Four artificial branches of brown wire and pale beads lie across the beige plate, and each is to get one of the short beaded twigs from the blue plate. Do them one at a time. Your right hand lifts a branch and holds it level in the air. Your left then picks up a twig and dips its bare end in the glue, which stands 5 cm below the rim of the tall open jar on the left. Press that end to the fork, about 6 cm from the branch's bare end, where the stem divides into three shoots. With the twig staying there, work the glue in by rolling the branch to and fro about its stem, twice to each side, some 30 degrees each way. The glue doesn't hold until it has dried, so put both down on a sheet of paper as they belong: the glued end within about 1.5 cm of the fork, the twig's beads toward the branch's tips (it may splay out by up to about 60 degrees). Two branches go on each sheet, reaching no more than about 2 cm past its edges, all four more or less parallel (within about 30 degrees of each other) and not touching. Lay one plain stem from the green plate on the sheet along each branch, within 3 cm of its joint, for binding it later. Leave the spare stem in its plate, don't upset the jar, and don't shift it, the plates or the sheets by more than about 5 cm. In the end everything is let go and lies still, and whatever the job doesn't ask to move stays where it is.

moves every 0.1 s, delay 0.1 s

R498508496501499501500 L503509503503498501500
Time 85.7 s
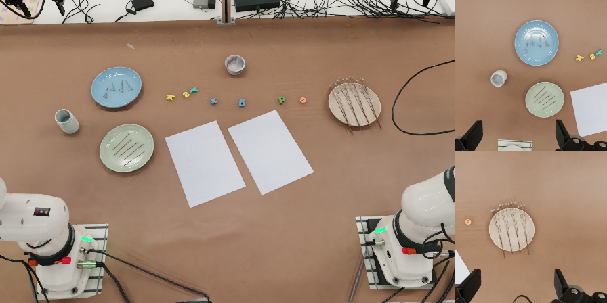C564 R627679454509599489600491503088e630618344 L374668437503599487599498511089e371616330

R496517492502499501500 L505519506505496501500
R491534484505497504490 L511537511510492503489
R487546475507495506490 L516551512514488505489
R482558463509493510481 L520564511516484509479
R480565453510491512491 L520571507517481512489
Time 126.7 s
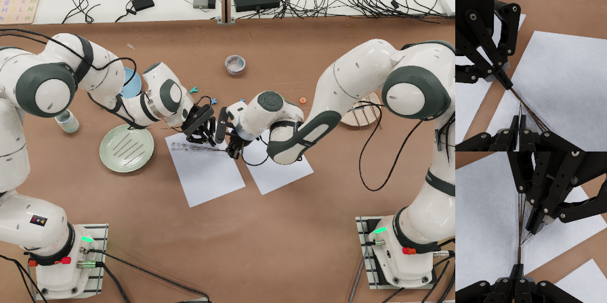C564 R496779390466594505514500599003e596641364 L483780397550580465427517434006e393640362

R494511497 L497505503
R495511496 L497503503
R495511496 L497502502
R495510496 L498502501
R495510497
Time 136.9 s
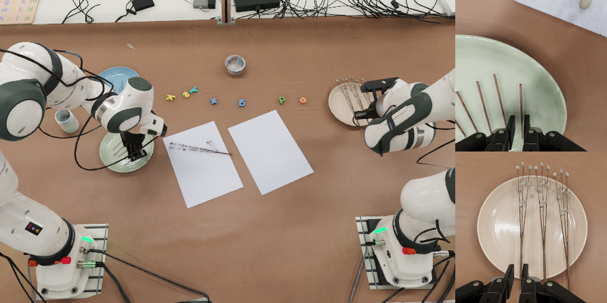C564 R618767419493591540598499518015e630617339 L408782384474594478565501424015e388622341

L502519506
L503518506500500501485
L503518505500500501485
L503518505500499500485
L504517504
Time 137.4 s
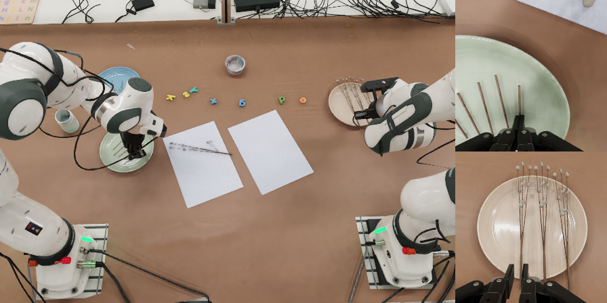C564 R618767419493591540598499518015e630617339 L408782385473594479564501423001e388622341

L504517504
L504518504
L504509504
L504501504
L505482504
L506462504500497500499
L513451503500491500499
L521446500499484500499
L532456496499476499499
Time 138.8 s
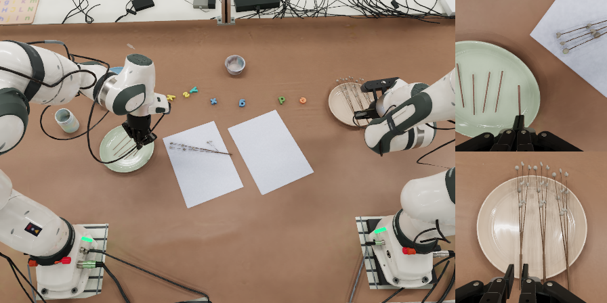C564 R618767419494591540598499517015e631617339 L421764386485595473590502457001e386618332

L549506496496463499499
L550508497496463500499
L551509498496463500499
L552509499496463499499
L553509500497463498499
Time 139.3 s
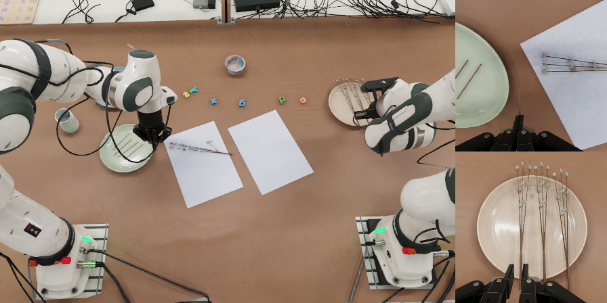C564 R618767419493591540598499518015e631617339 L436764385498595468600502499001e388619334

L552509500497463498499
L552508500497463499499
L552508500497463499499
L552507501497463499499
L552508501497463498499
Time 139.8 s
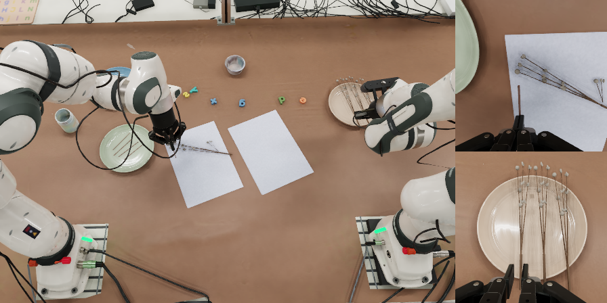C564 R618767419493591540598499518015e631617339 L451764386513595471591500542001e391620335

L552508501497463498499
L551508500497463498499
L550508500497463499499
L550508499497463499499
L549509499497463499499
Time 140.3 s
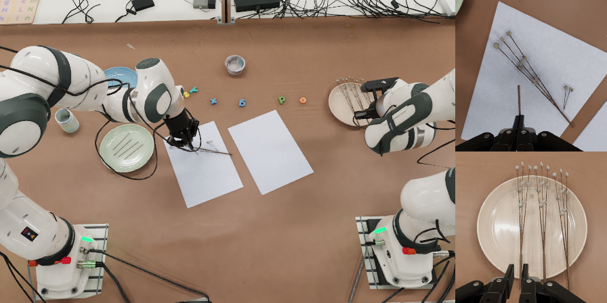C564 R618767419493591540598499518015e631617339 L467764386525595480565499576001e394621335

L549509500497463498499
L547512500497464498499
L546516500497465498499
L540524501497470499499
L536532501497474499499
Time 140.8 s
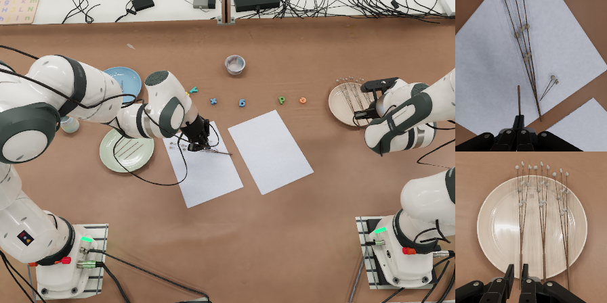C564 R618767419493591540598499518015e631617339 L481766386532594493529497596001e400624335

L526534502497482499499
L519534503497488499499
L513526503496492499499
L511518504497494498499
L510511503497495498499
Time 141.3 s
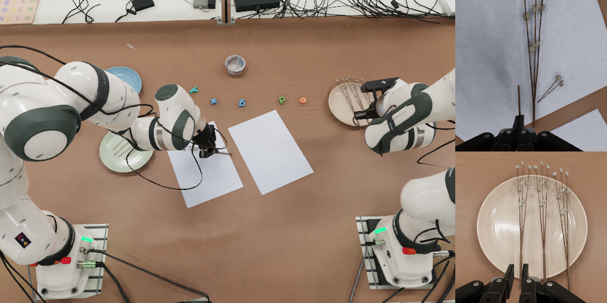C564 R618767419493591540598499518015e631617339 L485774386532595496517498598001e406628338

L509507502497496498499
L508507501497496498499
L508507501497496498499
L507507501498497499499
L505507501
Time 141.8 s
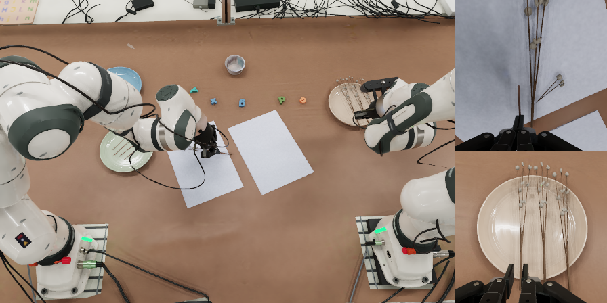C564 R618767419493591540598499518015e631617339 L487774386534594496514500599001e407629339

L503505502
L501502501
hold
L499498500
L499497499
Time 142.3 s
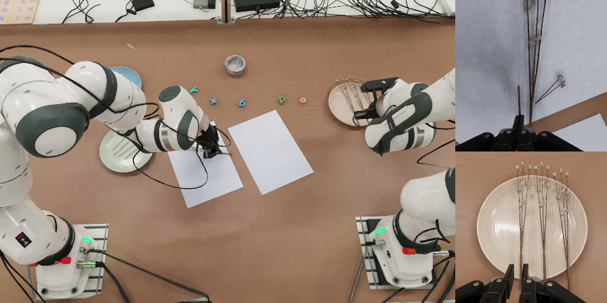C564 R618767419493591540598499518015e631617339 L488776387534594496513500599001e408630340

L499497499
L499497499
L498497499
L498497499
L498497499
L498498499
L498498499
L498498499
L498498499
L498498499
L498498499
L498499499
L498499498
L497500498
L498500498
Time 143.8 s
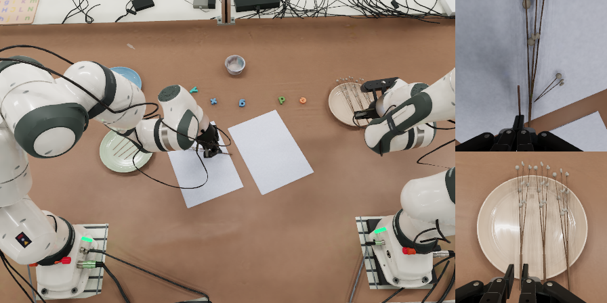C564 R618767419493591540598499518015e631617339 L488776387534594496513500599001e407630340

hold
hold
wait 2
L502505500500502500499
L503510501500504500499
L503515501499505500499
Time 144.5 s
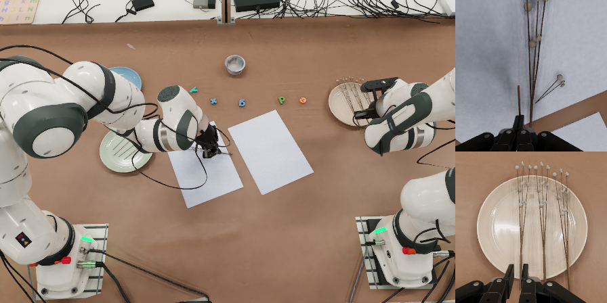C564 R618767419493591540598499518015e631617339 L487776387534594496515499599001e407630340

L502520501499504500499
L502522502
L502523503
L502520503
L502516503
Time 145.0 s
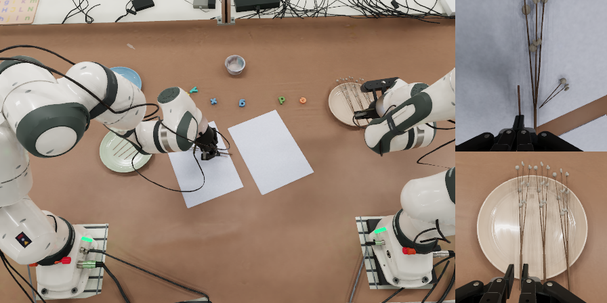C564 R618767419493591540598499518015e631617339 L486779385533594494519500598001e408631341

L504513504499499499514
L504511504500499499508
L505510505500499499508
L505510505
L504503505
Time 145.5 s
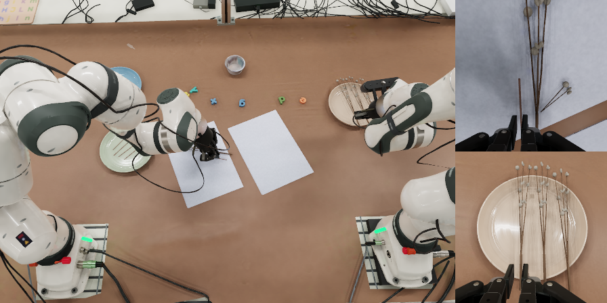C564 R618767419493591540598499518015e631617339 L486779385533594494519500598009e408631341

L504494505
L501476507501500499500
L499457509502502499500
L484451518504507502500
L469452525506512505500
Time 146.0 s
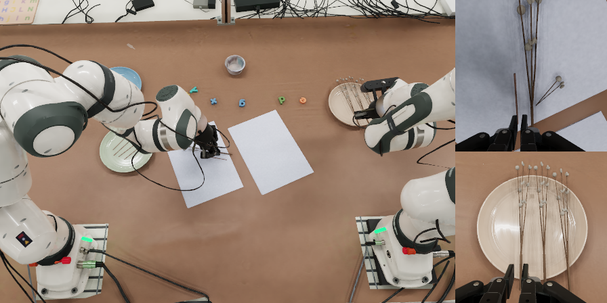C564 R618767419493591540598499518015e631617339 L487773388535594495522497598009e405629339

L449466535509516509500
L436481541512519511500
L431492544515522512500
L430497546517524511500
L432498547519525510505
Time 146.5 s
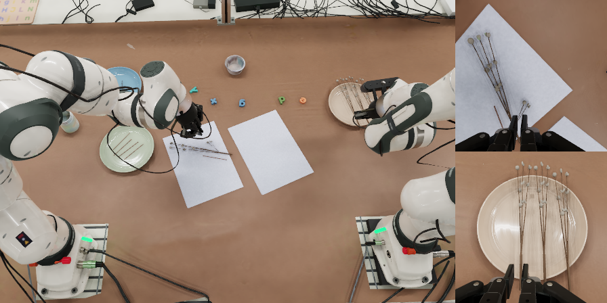C564 R618767419493591540598499518015e631617339 L466764404524597503545486588009e397623335

L433497549520526509505
L433496549521526508506
L433495550521527508500
L432494551521527509500
L431493551521527510500
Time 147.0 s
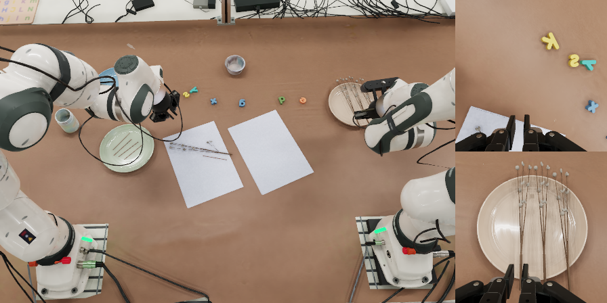C564 R618767419493591540598499518015e631617339 L441764423518596522572472564015e391622338

L432493552519526512500
L433494553518526513500
L435496553517524516500
L436498555516522518500
L437502555516520519505
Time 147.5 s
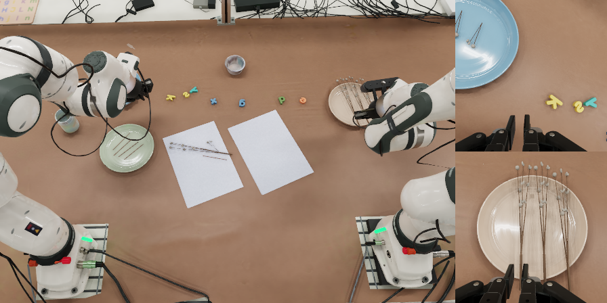C564 R618767419493591540598499518015e631617339 L413761442511591539591475532015e386623342

L440505557516518520505
L447512556515516519506
L453519555514515518500
L467533546511511515500
L478544537508508513500
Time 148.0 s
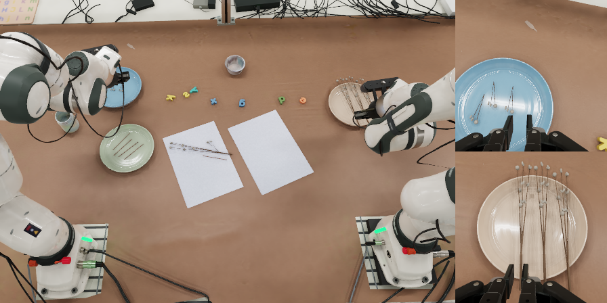C564 R618767419493591540598499518015e631617339 L390761457500584554599492513021e387628350

L490545527505505509500
L498539520503503507500
L503526516502503504500
L504513514502502503500
L503505512e511511506
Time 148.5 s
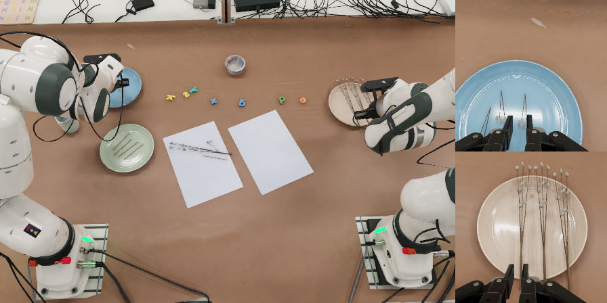C564 R618767419493591540598499518015e631617339 L387774461496583556600499509021e392636359

L502502511
L502502509
L504504508
L504505507
L502506505
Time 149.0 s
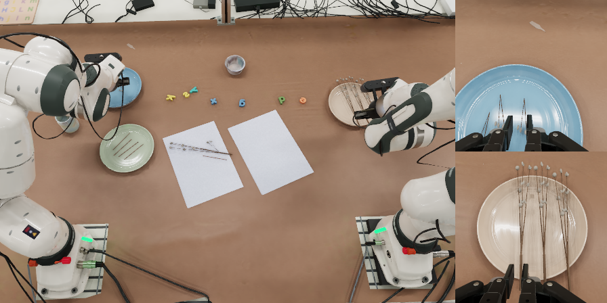C564 R618767419493591540598499518015e631617339 L387773463495582557600500509021e393638360

L501505504
L500503502
hold
L500498500
L500497499
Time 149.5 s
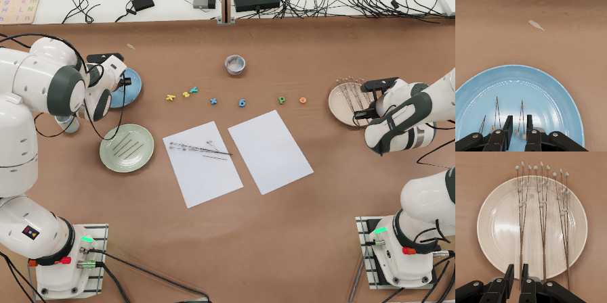C564 R618767419493591540598499518015e631617339 L388775464495582557600500509021e394639361

L500497499
L500497498
L500498498
L500498498
L500498498
L500498498
L500498498
L500498498
L500498498
L500498498
L500498498
L500498498
L500498498
L500499497
L499500497
L499501497
